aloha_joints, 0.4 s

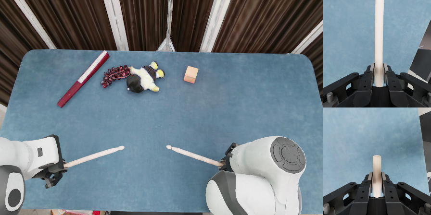R joints 6 -24 -1 -170 8 149 58, 332 -213 152, 5 9 -99, -97 26 -3, 14. L joints 4 -37 16 -173 1 137 37, 291 308 182, 5 -14 -99, -92 -40 0, 14. Camera 233 1 880, 37 1 -93, 6 -100 2
[0.063, -0.649, 0.271, -3.011, 0.014, 2.395, 0.654, 0.17, 0.098, -0.412, -0.022, -2.963, 0.141, 2.607, 1.008, 0.17]

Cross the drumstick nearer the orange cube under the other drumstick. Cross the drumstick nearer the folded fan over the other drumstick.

[-0.071, -0.532, 0.121, -2.941, -0.118, 2.486, 0.362, 0.01, 0.127, -0.257, 0.062, -2.821, 0.192, 2.612, 1.227, 0.00]
